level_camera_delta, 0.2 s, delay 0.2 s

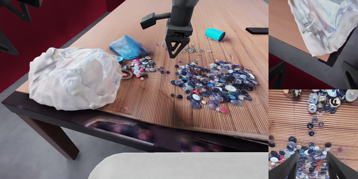R 127 227 398, 0 100 0, 18 0 98, 44. L -251 118 287, 1 92 40, -1 40 -92, 89. Base. Camera 317, 0 71 70, 100 0 0

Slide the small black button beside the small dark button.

done
